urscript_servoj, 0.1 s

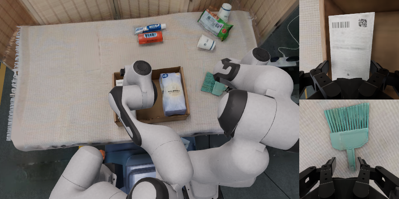R joints -13 6 -15 -147 6 151 -133, 393 -452 82, -1 4 -100, 82 -57 -3, 45. L joints 58 -61 -94 -143 -55 119 -38, 375 83 106, -1 30 -96, 2 -95 -30, 85. Camera 9 -17 1184, 30 -2 -95, -9 -100 -1
servoj([-0.2266, 0.1038, -0.2537, -2.5732, 0.1119, 2.6439, -2.3159]) # right
rq_move(121) # right
servoj([1.0143, -1.0593, -1.6354, -2.4943, -0.9612, 2.0691, -0.6676]) # left
rq_move(0) # left

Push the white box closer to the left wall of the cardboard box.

servoj([-0.2361, 0.1551, -0.2512, -2.5530, 0.0967, 2.7038, -2.4111]) # right
rq_move(120) # right
servoj([1.0162, -1.0607, -1.6369, -2.4933, -0.9623, 2.0678, -0.6691]) # left
